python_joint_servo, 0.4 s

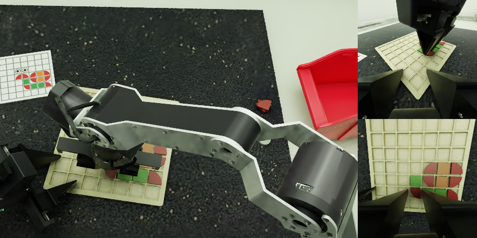R joints 56 123 84 -44 3 65, 245 50 19, 9 8 -99, -17 -98 -9, 30. L joints -15 99 7 50 31 29, 239 133 14, 47 -66 -58, -83 -55 -5, 53. Camera 9 3 691, 44 -11 -89, -5 -99 10
right.servo_j([0.969, 2.143, 1.471, -0.761, 0.047, 1.140])
right.gripper.move(0.030)
left.servo_j([-0.260, 1.723, 0.127, 0.873, 0.535, 0.501])
left.gripper.move(0.053)

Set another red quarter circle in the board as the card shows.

right.servo_j([0.919, 2.086, 1.452, -0.814, 0.035, 0.977])
left.servo_j([-0.257, 1.748, 0.108, 0.807, 0.493, 0.508])
left.gripper.move(0.052)
